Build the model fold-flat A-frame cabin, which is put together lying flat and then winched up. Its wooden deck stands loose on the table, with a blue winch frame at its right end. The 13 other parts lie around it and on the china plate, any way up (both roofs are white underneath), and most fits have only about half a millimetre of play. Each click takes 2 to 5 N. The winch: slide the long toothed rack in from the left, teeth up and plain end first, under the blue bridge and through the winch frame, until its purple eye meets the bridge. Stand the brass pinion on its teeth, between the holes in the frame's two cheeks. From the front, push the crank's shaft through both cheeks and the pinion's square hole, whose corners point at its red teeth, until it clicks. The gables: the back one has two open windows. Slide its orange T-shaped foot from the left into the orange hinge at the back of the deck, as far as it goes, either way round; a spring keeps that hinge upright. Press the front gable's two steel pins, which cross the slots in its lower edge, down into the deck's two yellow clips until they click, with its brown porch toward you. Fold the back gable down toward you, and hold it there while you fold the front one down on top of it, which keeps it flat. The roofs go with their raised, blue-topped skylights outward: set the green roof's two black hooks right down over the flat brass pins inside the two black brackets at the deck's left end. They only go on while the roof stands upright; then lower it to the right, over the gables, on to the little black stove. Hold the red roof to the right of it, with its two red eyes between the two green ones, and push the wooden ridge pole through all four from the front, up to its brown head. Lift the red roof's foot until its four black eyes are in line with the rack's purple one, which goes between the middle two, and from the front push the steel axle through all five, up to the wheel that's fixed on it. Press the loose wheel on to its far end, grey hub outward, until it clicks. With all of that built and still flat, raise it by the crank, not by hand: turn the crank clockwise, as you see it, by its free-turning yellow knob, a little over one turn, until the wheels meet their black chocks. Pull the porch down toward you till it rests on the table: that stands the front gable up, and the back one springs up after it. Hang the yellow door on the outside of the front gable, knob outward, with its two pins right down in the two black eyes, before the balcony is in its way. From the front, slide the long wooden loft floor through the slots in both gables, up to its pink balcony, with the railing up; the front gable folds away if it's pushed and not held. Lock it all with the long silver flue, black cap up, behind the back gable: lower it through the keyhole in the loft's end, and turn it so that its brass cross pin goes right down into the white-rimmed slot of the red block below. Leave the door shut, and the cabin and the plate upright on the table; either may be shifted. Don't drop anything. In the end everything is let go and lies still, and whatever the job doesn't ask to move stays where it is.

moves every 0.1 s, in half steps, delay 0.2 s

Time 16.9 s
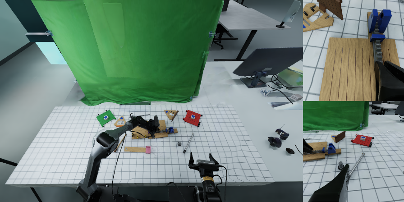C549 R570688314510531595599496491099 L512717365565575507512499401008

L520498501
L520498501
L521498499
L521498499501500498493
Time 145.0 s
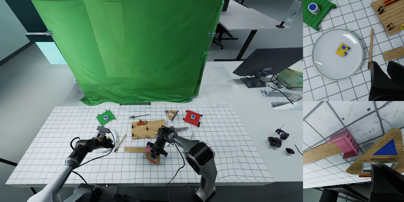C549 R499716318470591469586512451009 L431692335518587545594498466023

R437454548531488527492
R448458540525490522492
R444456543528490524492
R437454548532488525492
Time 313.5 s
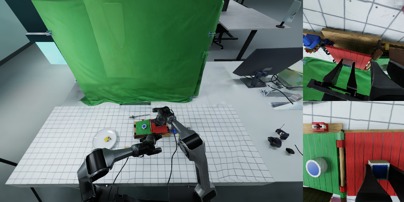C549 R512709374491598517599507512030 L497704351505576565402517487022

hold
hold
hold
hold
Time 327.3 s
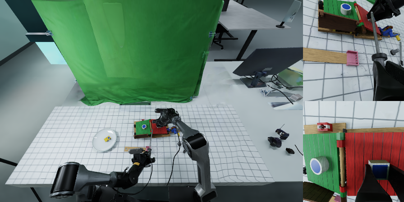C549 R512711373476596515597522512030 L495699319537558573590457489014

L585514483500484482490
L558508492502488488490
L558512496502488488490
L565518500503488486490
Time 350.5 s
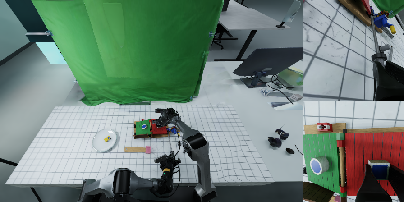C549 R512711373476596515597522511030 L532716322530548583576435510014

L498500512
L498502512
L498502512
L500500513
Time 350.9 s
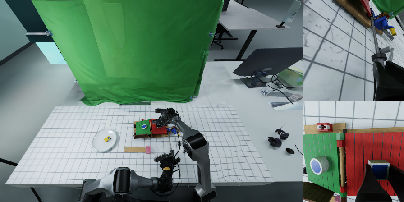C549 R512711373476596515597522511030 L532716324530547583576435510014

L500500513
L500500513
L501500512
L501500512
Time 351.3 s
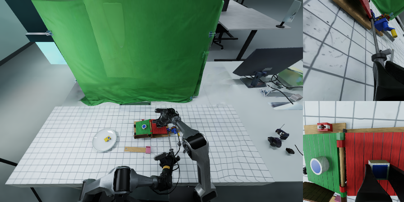C549 R512711373476596515597522511030 L531716326530547583576435510014

L501500512
L501500512
L501500512
L501500512
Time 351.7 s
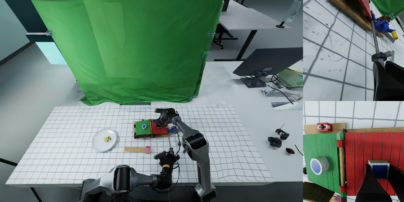C549 R512711373476596515597522511030 L531716327530547583576435510014

L501500512
L501500512498504499490
L501500512
L501500512
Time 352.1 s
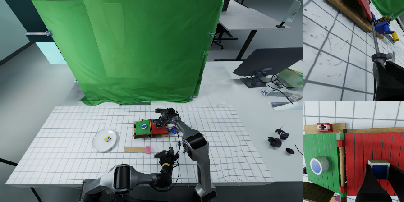C549 R512711373476596515597522511030 L531716329530547583576436510014

L502500510
L502500510
L502498510
L500498509
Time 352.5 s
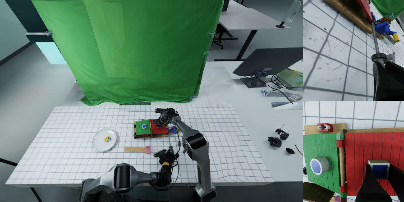C549 R512711374476596516597522512030 L531716330530547583576436509013

L501498507
L502498505
L502498505
hold
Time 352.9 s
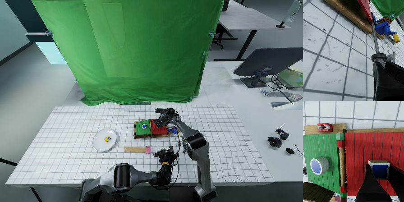C549 R512711374476596516597522512030 L531716330531547583576436509013

hold
hold
hold
hold
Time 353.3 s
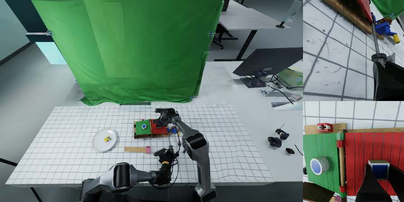C549 R512711374476596516597522512030 L531716331531548582576435509013

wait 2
L499500511
L499500524
L496500534
L497500537
L497500537
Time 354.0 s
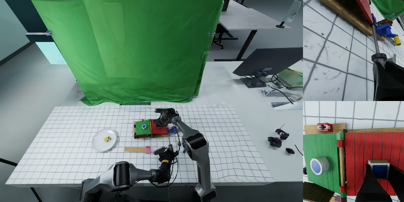C549 R512711374476596516597522512030 L531716334531548582576436509013

L497500537
L498500539
L498500539
L499500529
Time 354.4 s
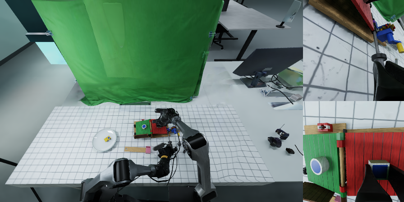C549 R512711374476596516597522511030 L530716340532548582576435509013

L499500524
L499500524
L498500521
L499500520
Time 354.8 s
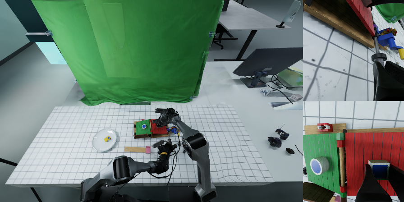C549 R512711374476596516597522511030 L529716344532549581576435509013

L498500517
L500500518
L500502518
L499502520
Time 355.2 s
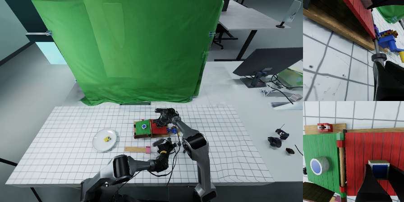C549 R512711374476596516597522511030 L529716345532549581576435509013

L498500517
L500500513
L500502513
L499502515
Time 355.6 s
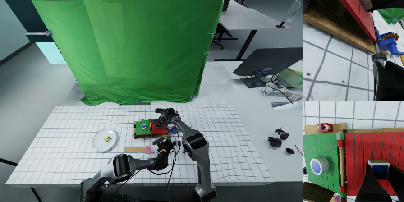C549 R512711374476596516597522512030 L529716347532549581576435509013

L498502517
L499500511
L500500509
L500500509
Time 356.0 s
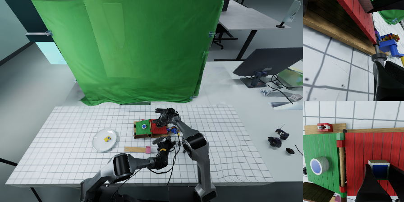C549 R512711374476596516597522512030 L529716349532549581576435509013

L500500509
L500500509
L499500506
hold
hold
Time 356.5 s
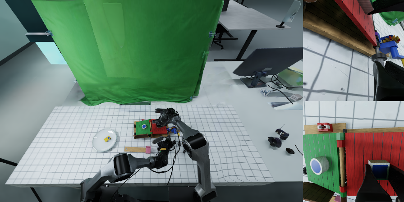C549 R512711373476596516597522512030 L529716350532549581576435509013

hold
L498500504
L498500508
L498500512
L496500516
L498500517502500501490
L498500517
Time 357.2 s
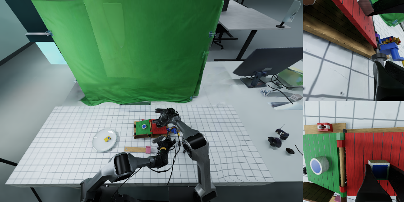C549 R512711373476596516597522512030 L529716351531548582576435509013

L498500517
L499500515
L499500511
L499500506
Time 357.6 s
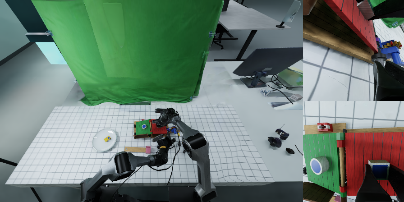C549 R512711373476596516597522511030 L528716354531547582576435509013

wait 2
L501500498
L501502494
L501500494
L500500496
L501502494
L500500496
L500500496
L500502496
L500502496
L500500496
L500500496
hold
R500500500500500500514
R500500500500500500513
R500500500500500500510
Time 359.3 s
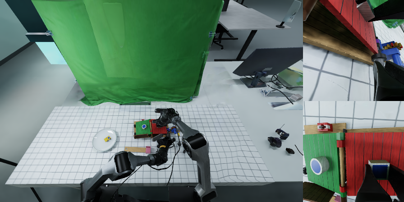C549 R512711373476596515597522511031 L528716355531547582576435509013

hold
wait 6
R506484497
R510466494
R514454491
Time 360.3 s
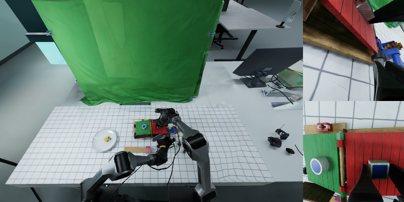C549 R512711373476596515597522511041 L528716354531548582576436509013

R517448493
R512462499
R508478502
R506490505
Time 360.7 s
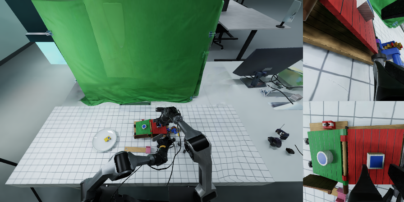C549 R513705371476596515597522512041 L528716354531548582576435509013

R506496505
R503496506
R503496506
R504496505
R503498504
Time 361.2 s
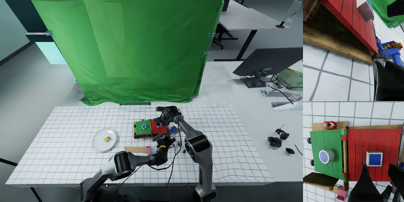C549 R514703371476596515597523512041 L528716354531548582576435509013

hold
hold
hold
hold
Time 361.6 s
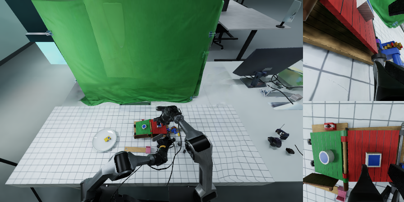C549 R514703372476596515597522512041 L528716354531548582576435509013

R527504514508504493518
R555508528515508488518
R575512539519510485508
R556510531514508489500
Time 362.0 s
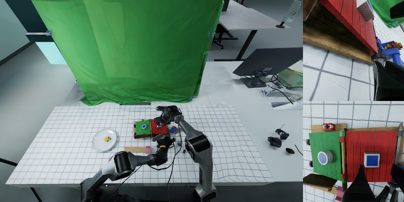C549 R516703373478596517597520511055 L528716354531548582576435509013

R557508529515506488500
R563506530518506487500
R576508535522508484500
R556506527516506490500
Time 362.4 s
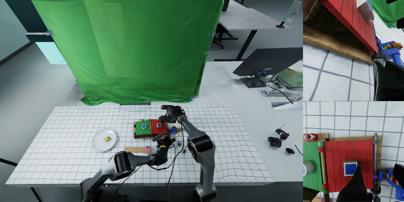C549 R527704378486596526599512508059 L528716354531548582576435509013

R557504525517504489500
R564502524518504487500
R577502529522504484500
R556502522515502488500
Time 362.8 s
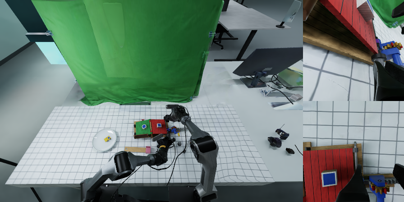C549 R537705382494594535600504506059 L528716354531548582576435509013

R557498520518502487500
R567496519519500485500
R581496522523500482500
R557498516517500489500
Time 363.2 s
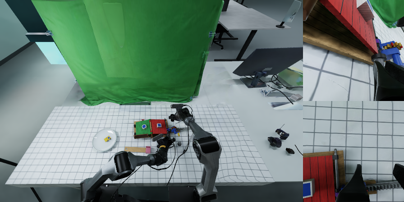C549 R549705386503590543600495504059 L528716354531548582576435509013

R556496513518496487500
R563494512522494484500
R576492514524492483500
R581492508526488480500
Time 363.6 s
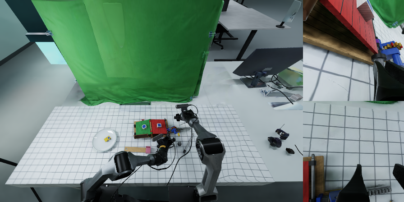C549 R560704388510585552599486503059 L528716354531548582576435509013

R580492501529482479500
R559492499522482484500
R547498488521476486500
R542502475521468486500
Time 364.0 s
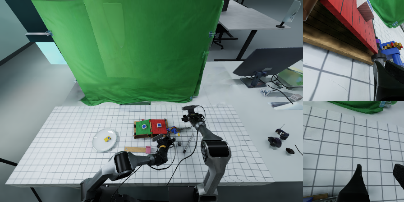C549 R575703389517576563596474506059 L528716354531548582576435509013

R527512456520458488500
R510520442517452493500
R483526433511452501500
R465528428506452510500
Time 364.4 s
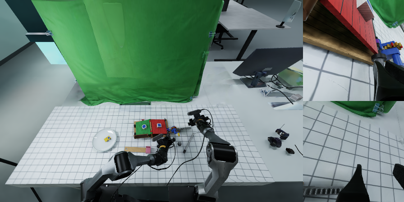C549 R583704384511568573592466518059 L528716354531548582576435509013

R462522442503464511500
R454522440502468514500
R451522434499470515500
R452522432498470517500
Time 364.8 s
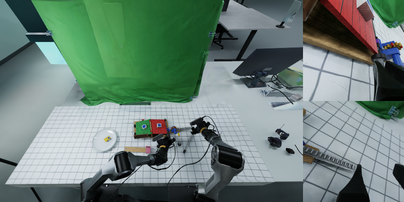C549 R581708373492565575586467538059 L528716354531548582576435509013

R446520430497470519500
R441518427496470521500
R440516424495472522500
R438514423496474525500
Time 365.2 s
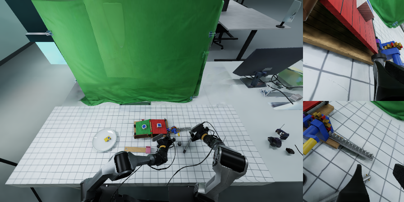C549 R575711363476565572582473551059 L528716354531548582576435509013

R437510422495474527500
R438506428496476525500
R451502446497482519500
R459498454498486517500
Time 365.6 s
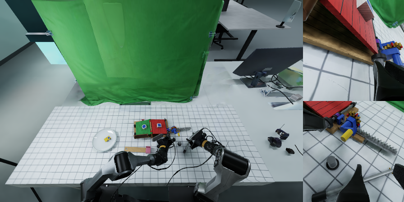C549 R567713351459563566577484562059 L528716354531548582576435509013

R462496460498488517500
R462496460498488517500
R465496464499490515500
R469496468500492513500
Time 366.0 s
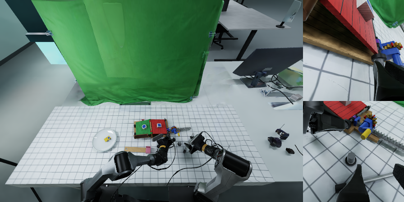C549 R562714344450561562573491568059 L528716354531548582576435509013

R474496473498492512500
R476496476499492511500
R474496476499492511500
R474496476499494511500
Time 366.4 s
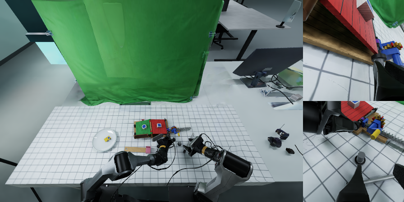C549 R559713341445559559571494571059 L528716354531548582576435509013

R475496478499494511500
R480496483500496509500
R483496489501496507500
R485496490501498507500
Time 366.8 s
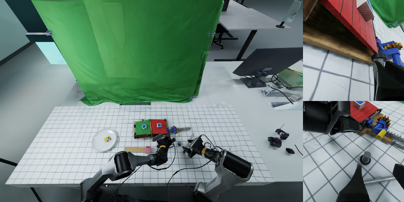C549 R557713338442558558569497572059 L528716354531548582576435509013

R487496491501498507500
R487498491501498507500
R487498491500496504500
R489498494
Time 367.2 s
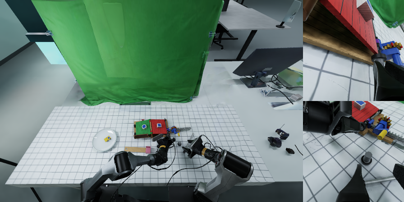C549 R557713338442558557569497572059 L528716354531548582576435509013

R493500496
R495500497
R496500498
hold
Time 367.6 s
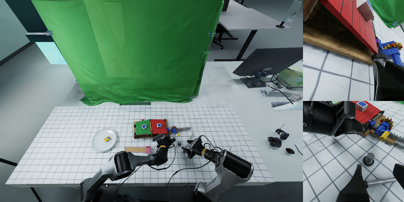C549 R556713337440557557568498573059 L528716354531548582576435509013

hold
R487510511499502502472
R479518519499502502472
R478522525500504500486
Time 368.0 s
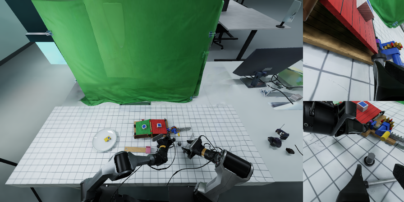C549 R555713337440556557568498574052 L528716354531548582576435509013

R489520521
R495520518499506497500
R495520513
R495520513
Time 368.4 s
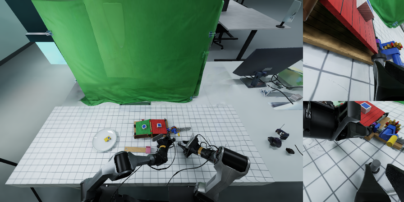C549 R550715340439555557567499574032 L528716354531548582576435509013

R499518511
R499516511
R498516512497502496500
R497518514
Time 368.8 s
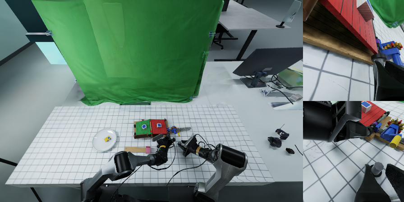C549 R549717341439555557568500573032 L528716354531548582576435509013

R503514513
R507510513
R510506512
R510506512
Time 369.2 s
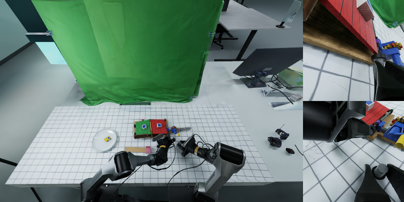C549 R547718342438556556568501573032 L528716354531548582576435509013

R511506510
R511506510
R509504509
R506502505
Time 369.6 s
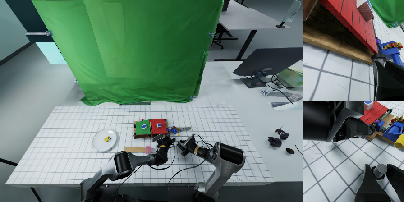C549 R547719342439556556568500573032 L528716354531548582576435509013

hold
hold
hold
R500500500498500499468
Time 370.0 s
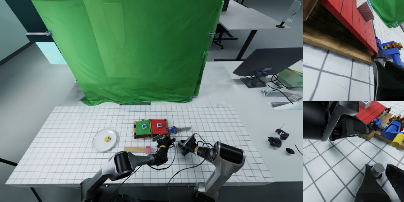C549 R548719343440557557569499573032 L528716354531548582576435509013

R500500500498500499468
R500500500500500500484
R499500497500500500484
R499498497500500500484
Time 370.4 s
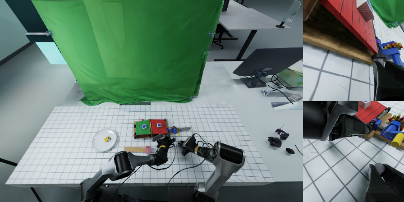C549 R548719343441557557569499573016 L528716354531548582576435509013

R498500499
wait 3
R503476499
R504452497502502501490
R516448499504502488490
R529458504505502478490
R545476512508504463490
R553486519509506457490
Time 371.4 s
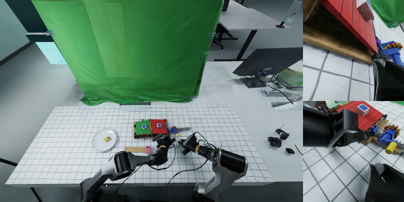C549 R549713343443558558569496572016 L528716354531548582576435509013

R558488528510506454490
R558488532511506452490
R559486535511506452490
R558484536512506450490
